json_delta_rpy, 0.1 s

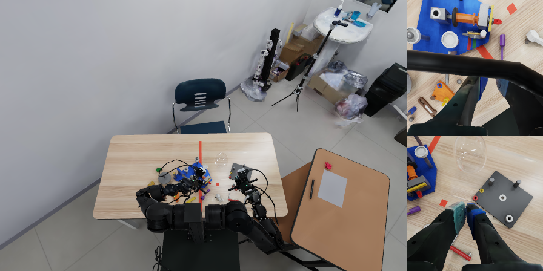R 261 -214 208, 73 25 -63, 33 -94 1, 0. L 239 2 184, 37 -29 -88, -62 -78 -1, 9. Camera -172 -30 1359, 53 0 -85, -1 -100 -1

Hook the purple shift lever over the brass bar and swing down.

{"left": {"position": {"x": -4.2, "y": -8.3, "z": 3.4}, "rotation": {"roll": 0.1, "pitch": 0.1, "yaw": -0.5}}}
